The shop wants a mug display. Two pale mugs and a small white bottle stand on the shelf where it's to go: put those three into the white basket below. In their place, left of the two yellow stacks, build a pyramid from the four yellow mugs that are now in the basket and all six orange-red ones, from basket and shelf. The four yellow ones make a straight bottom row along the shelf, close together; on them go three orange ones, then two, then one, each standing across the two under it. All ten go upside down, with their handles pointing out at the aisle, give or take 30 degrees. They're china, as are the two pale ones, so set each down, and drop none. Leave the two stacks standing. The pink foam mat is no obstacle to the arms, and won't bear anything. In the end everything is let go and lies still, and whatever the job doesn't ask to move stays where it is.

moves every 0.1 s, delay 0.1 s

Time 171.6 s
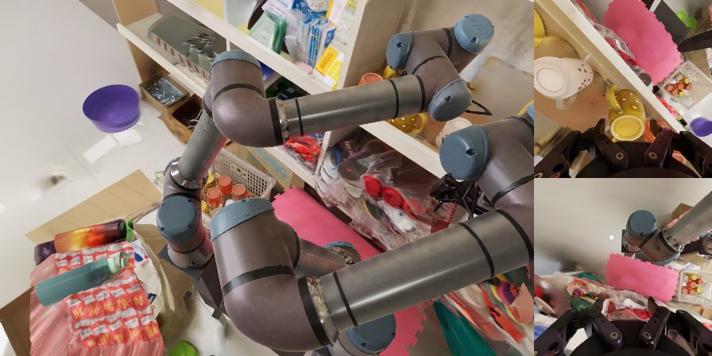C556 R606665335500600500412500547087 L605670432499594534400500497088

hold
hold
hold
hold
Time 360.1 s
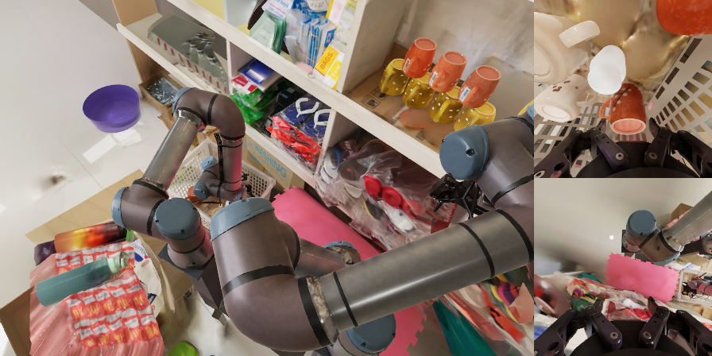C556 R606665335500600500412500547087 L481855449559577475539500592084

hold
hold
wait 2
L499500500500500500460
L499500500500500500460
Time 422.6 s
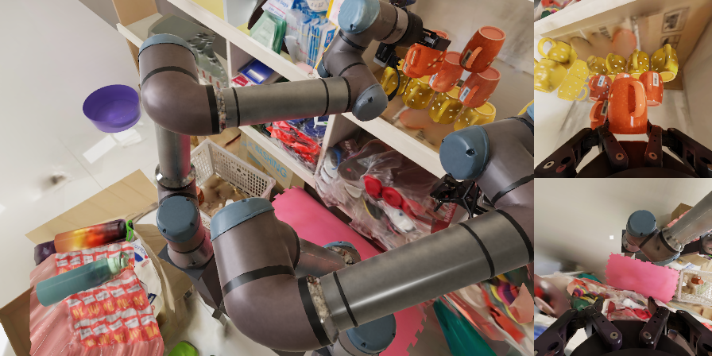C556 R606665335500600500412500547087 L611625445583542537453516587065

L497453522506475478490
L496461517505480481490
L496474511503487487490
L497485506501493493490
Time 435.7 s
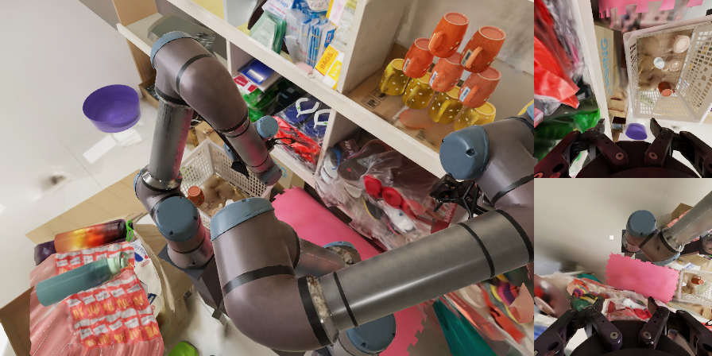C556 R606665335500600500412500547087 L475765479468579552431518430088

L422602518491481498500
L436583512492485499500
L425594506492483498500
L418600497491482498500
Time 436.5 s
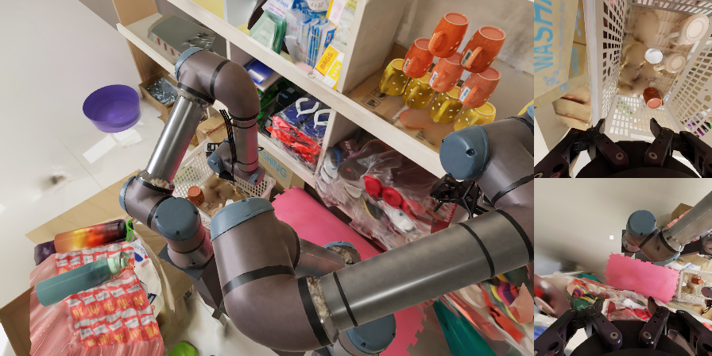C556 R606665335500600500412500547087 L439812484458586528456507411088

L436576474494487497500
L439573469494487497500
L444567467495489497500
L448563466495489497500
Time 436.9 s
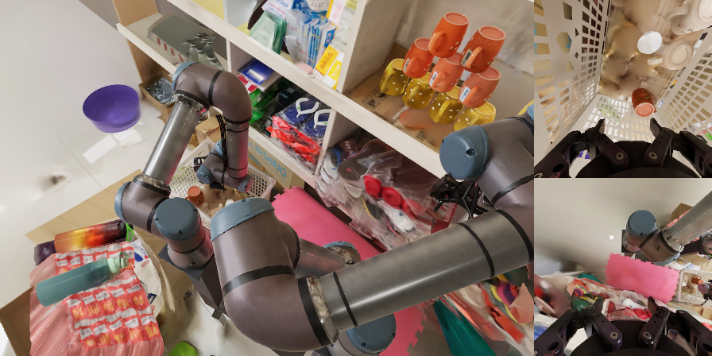C556 R606665335500600500412500547087 L422832477457589518467503406088

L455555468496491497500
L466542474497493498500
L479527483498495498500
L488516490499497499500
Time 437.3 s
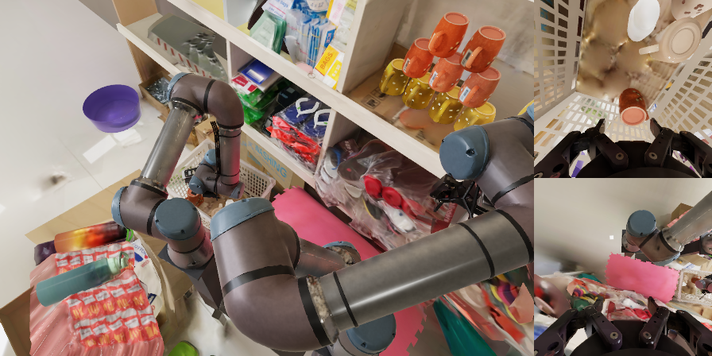C556 R606665335500600500412500547087 L410845469458590511475500403088

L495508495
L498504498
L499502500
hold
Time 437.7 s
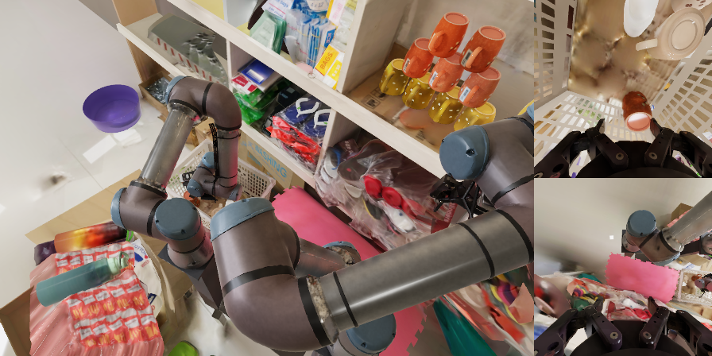C556 R606665335500600500412500547087 L408848467459591510477500403088

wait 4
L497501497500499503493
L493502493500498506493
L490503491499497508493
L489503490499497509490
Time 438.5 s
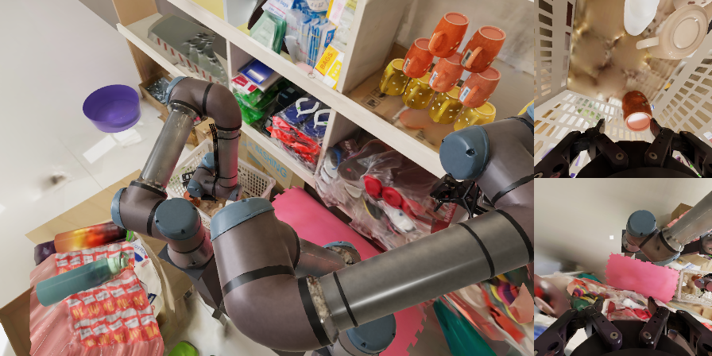C556 R606665335500600500412500547087 L407848467457590509478500402086

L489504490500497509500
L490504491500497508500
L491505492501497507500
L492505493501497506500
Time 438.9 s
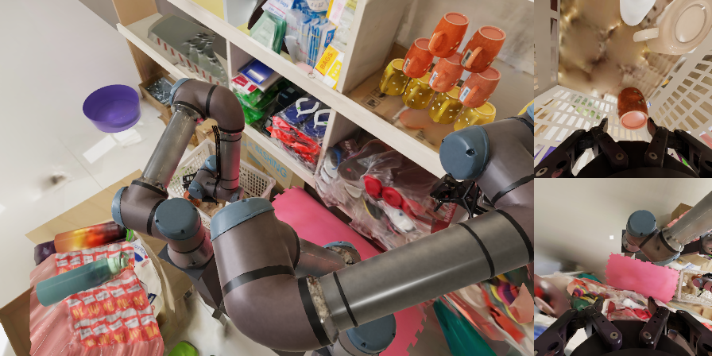C556 R606665335500600500412500547087 L405849465451587508480498402079

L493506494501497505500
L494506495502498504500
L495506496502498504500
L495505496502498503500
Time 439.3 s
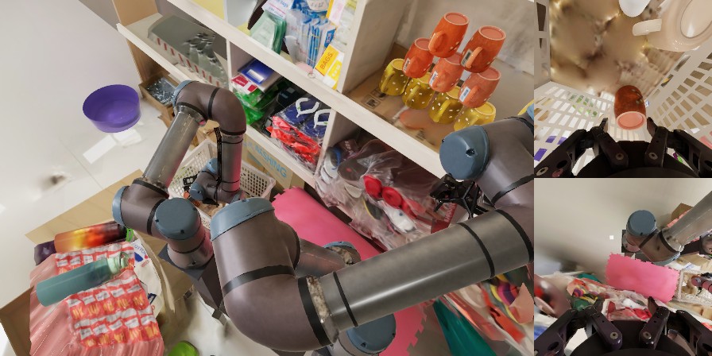C556 R606665335500600500412500547087 L403851463447584507483498401078

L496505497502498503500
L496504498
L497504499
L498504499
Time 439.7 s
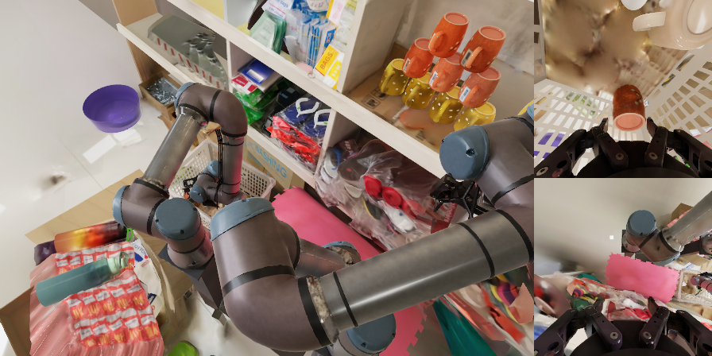C556 R606665335500600500412500547087 L402852462445583508485499401078

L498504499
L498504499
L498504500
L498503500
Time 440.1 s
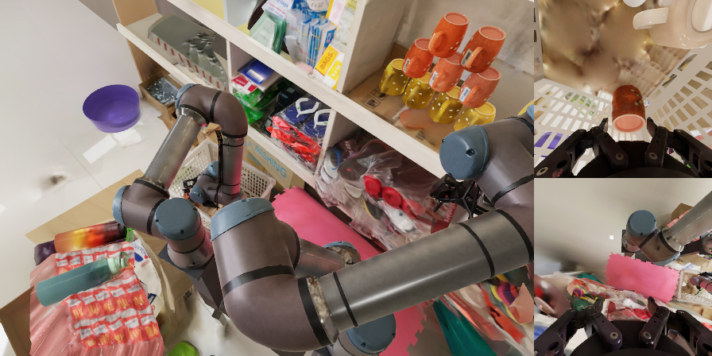C556 R606665335500600500412500547087 L402853462444583508485499401078

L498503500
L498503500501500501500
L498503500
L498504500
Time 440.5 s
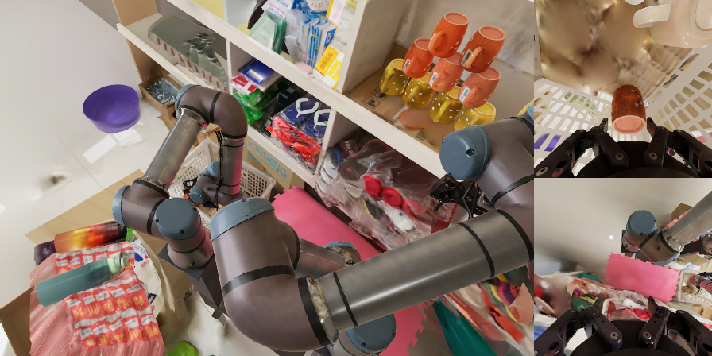C556 R606665335500600500412500547087 L401854462444583508485499401078

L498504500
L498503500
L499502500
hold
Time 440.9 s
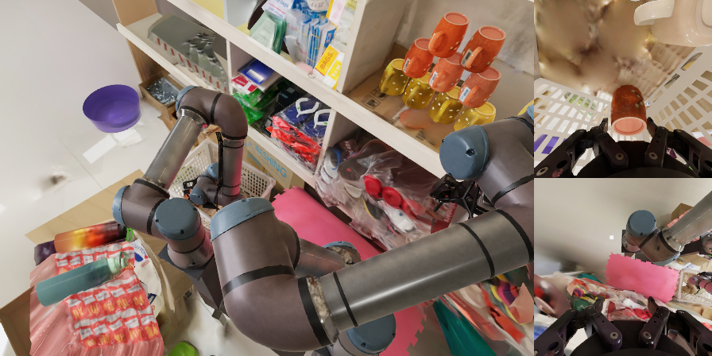C556 R606665335500600500412500547087 L401855462444582509485500401078

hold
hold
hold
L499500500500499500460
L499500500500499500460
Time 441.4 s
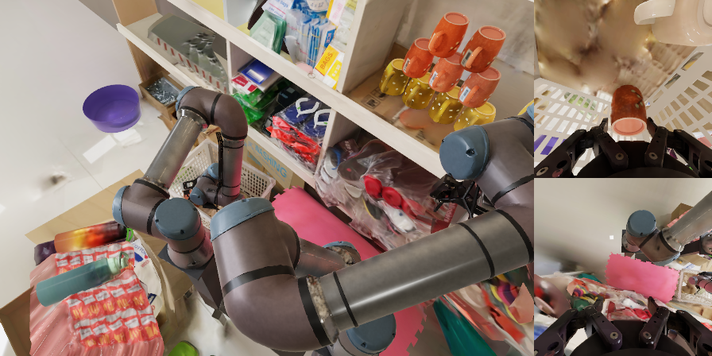C556 R606665335500600500412500547087 L401855462443582509485500401078

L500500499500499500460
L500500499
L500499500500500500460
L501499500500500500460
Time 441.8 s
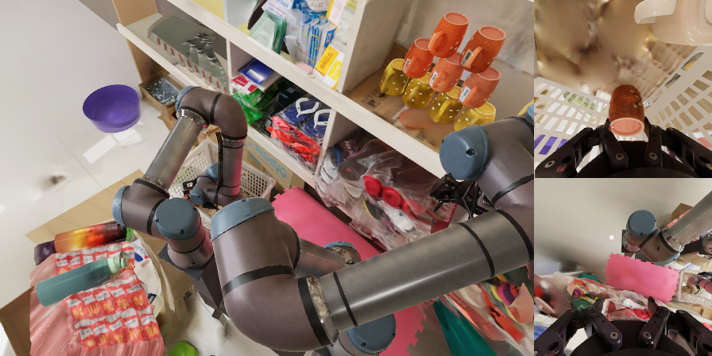C556 R606665335500600500412500547087 L400855462443582508486500401063

L503492501499501500460
L505485501499502500460
L510478502498503501490
L513474503497505501490
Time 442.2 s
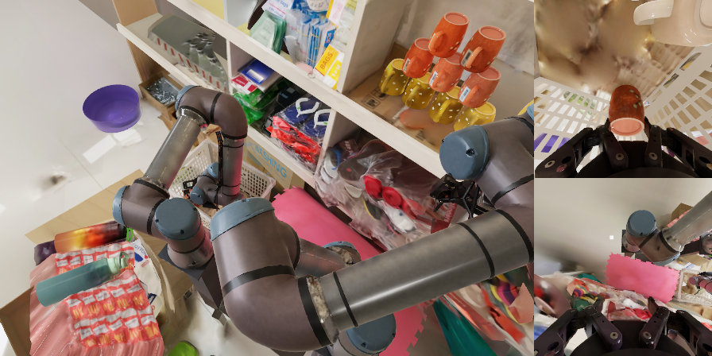C556 R606665335500600500412500547087 L401854462443582508485499401063

L519467503495507501490
L524462504494509502490
L534450503492512502490
L543441503490515503490
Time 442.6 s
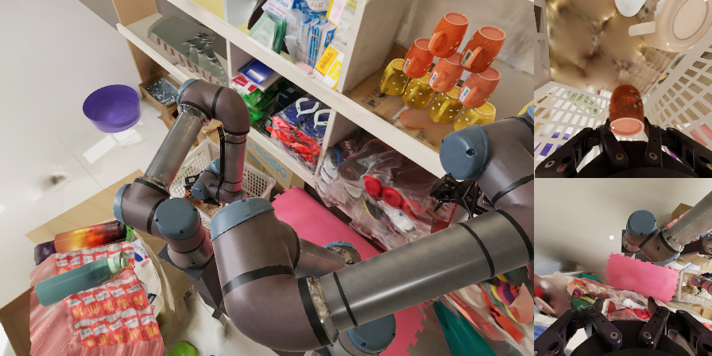C556 R606665335500600500412500547087 L405846462443582508480496402063

L551432502489517503490
L556427501489519503490
L544443500492515503490
L546441499493515502490
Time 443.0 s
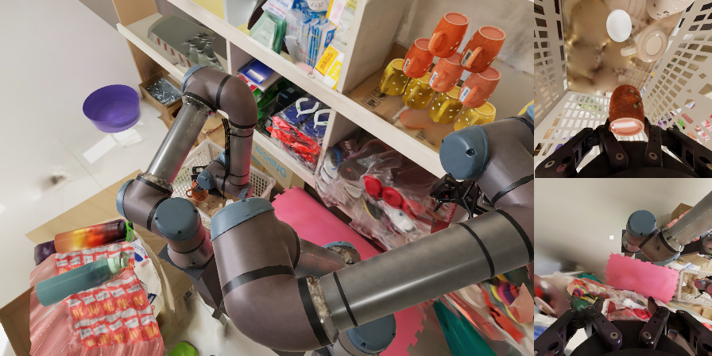C556 R606665335500600500412500547087 L416831463442581508468487406063

L548439499493516502490
L554433500494517501490
L559427500494518500490
L546443500496514500490
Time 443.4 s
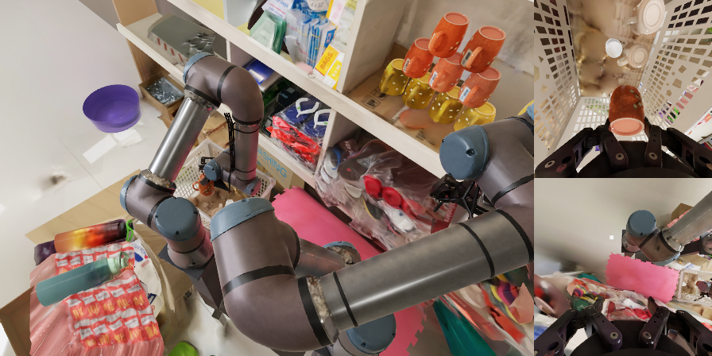C556 R606665335500600500412500547087 L428816463442581511456481412063

L548442500497515499490
L549440501498515499490
L555434501499516498490
L560429501500518498490
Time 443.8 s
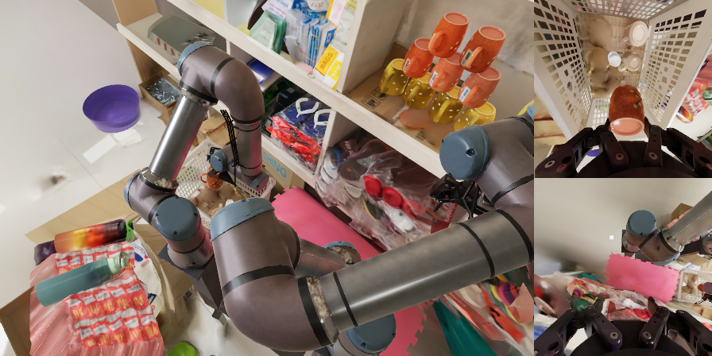C556 R606665335500600500412500547087 L440802464444581516445478419063

L547444500500514498490
L548442499501514497490
L550440498501515497490
L555434497502516496490
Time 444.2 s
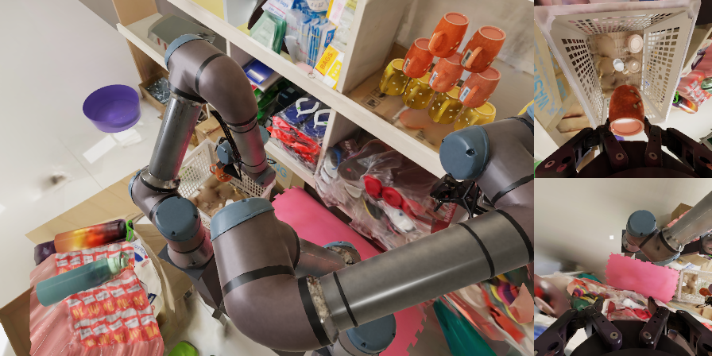C556 R606665335500600500412500547087 L452788464448582522436479426063

L559428496503518496490
L546444497503514497490
L547441496503514496490
L548439495504515496490
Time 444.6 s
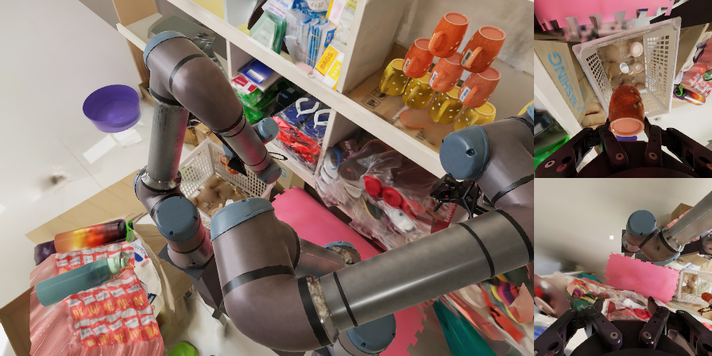C556 R606665335500600500412500547087 L466771464454583531425483436063

L554432493504516495490
L558426492505517494490
L546442494504514495490
L547440492504514495490
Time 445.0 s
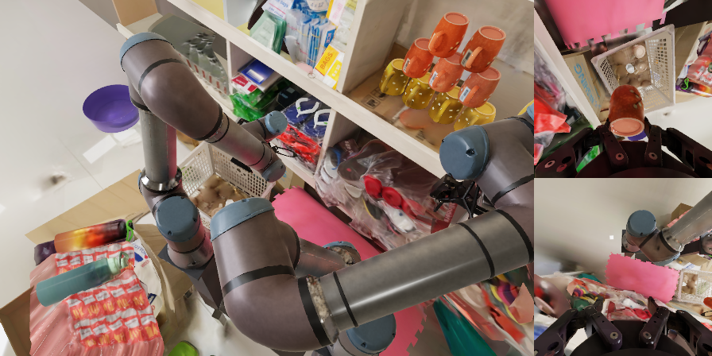C556 R606665335500600500412500547087 L478756462462584539417488445063

L548438491505514494490
L553431489505515493490
L557425488506516492490
L544441490505512494490
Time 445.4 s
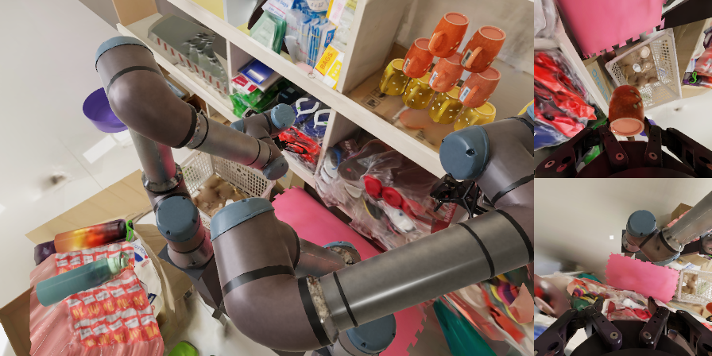C556 R606665335500600500412500547087 L490741460471584546411494455063

L545438489505513493490
L546436488505513493490
L550429485506514492490
L540443488505511494490
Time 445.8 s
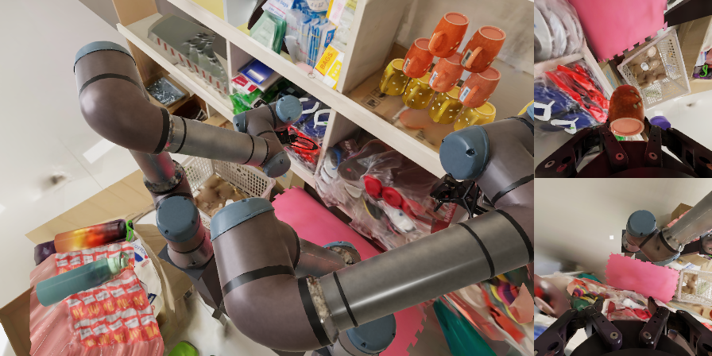C556 R606665335500600500412500547087 L501726458481583552406501465063

L541439486505512493490
L541437485506512493490
L544432483506512492490
L547425480507513492490
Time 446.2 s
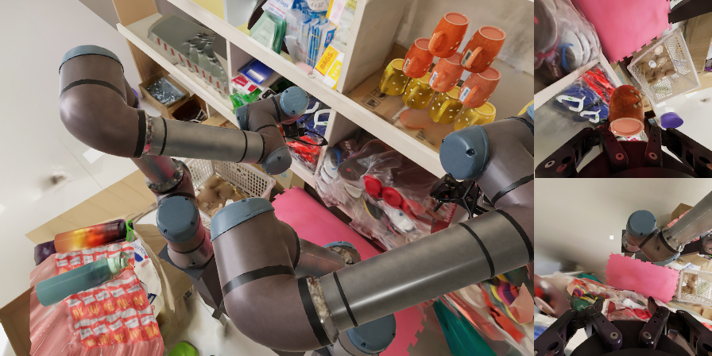C556 R606665335500600500412500547087 L511711454491582557404507475063

L537441484505510493490
L538438482505511493490
L539435480505511492490
L543427477506512491490
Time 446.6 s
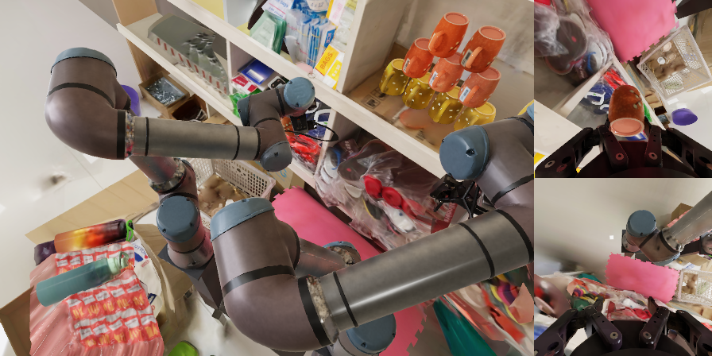C556 R606665335500600500412500547087 L521695450502579561402514484063

L535441481505510493490
L536438479506510492490
L537435478506510492490
L536435478506510492490
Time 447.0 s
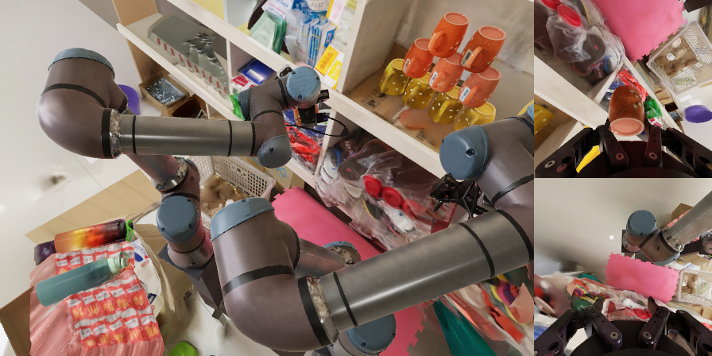C556 R606665335500600500412500547087 L531680445512576564402521494063

L535435478505509492490
L526451483504507494490
L517467489503505495490
L510481494502503497490
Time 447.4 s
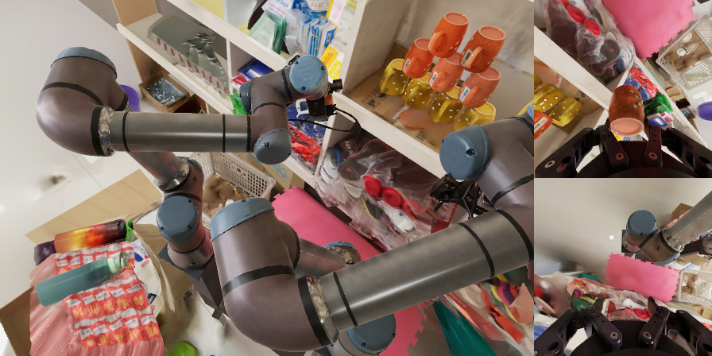C556 R606665335500600500412500547087 L539666440521572566404527502063

L505490497
L503494499
L502496500
L502497500
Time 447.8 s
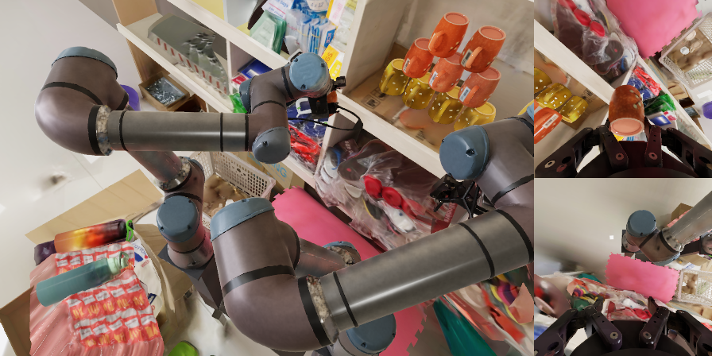C556 R606665335500600500412500547087 L540663439524571566404528504063

hold
hold
hold
hold
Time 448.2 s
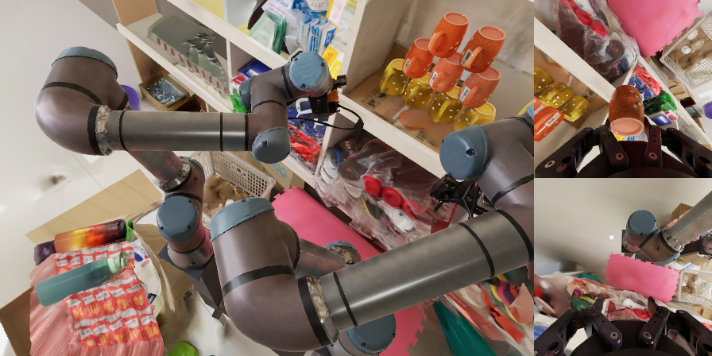C556 R606665335500600500412500547087 L541662439524570567404529505063

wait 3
L501500500
L506498500498498501490
L514494501497496501490
L524490501495494502490
L534487501494491503490
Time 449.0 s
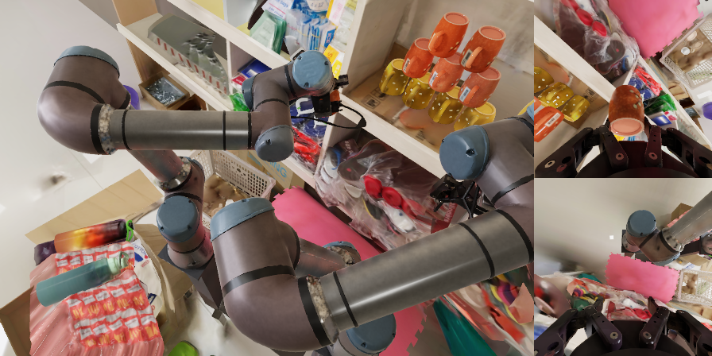C556 R606665335500600500412500547087 L542661439523571566404528503063

L543484502493489504490
L551484502492486505490
L557485503491484505490
L561487504491482506490
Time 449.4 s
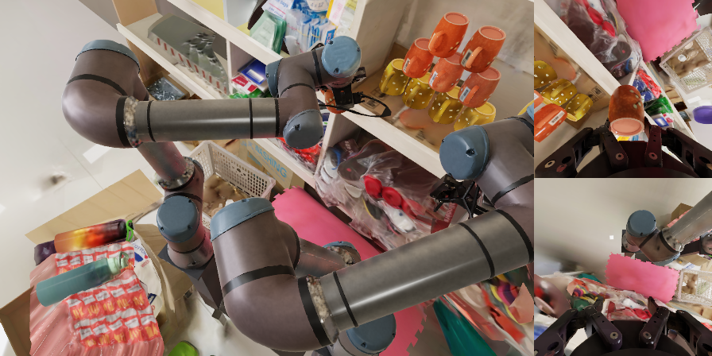C556 R606665335500600500412500547087 L552658440515576564404525493063

L563491504491480506490
L563496505491479507490
L561502505492477508490
L558507505493477508490
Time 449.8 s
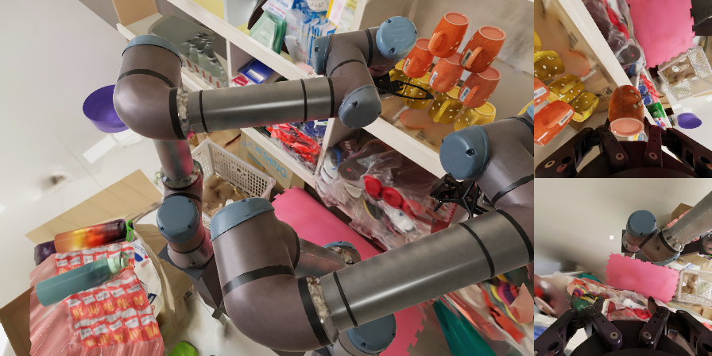C556 R606665335500600500412500547087 L565655441504580560405520478063

L553513505494476509490
L547518505495476509490
L541522505496477509490
L534524504497478509490
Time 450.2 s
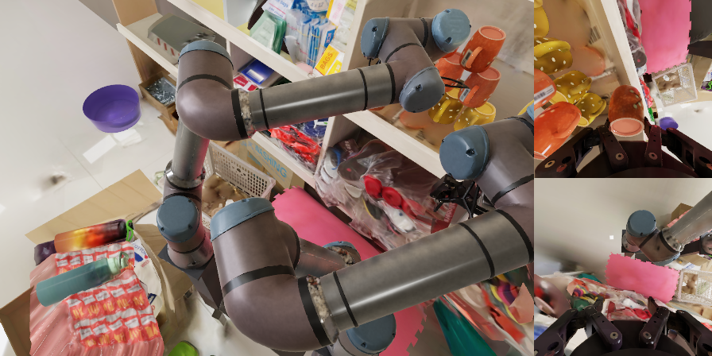C556 R606665335500600500412500547087 L581658443485583553411511457063

L528525504498479508490
L521525503498481507490
L516523502499484506490
L511520502499487505490
